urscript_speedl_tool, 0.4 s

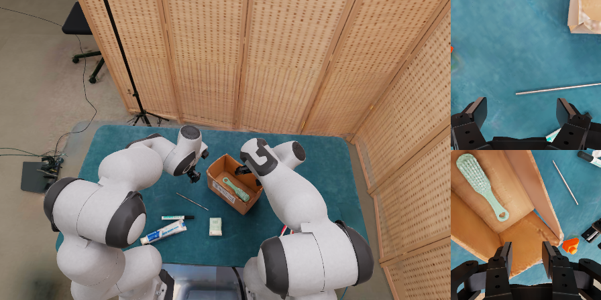R 95 1032 550, -50 84 20, -84 -41 -35, 32. L -148 1096 564, -15 99 0, 76 11 -64, 70. Camera 1245, 2 84 54, 100 -2 0

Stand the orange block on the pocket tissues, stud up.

speedl(in_tool([0.000, 0.000, 0.000, 0.00, 0.00, 0.00]), a=5) # right
rq_move(161) # right
speedl(in_tool([0.025, -0.259, 0.019, 0.03, -0.12, 0.75]), a=5) # left
rq_move(45) # left
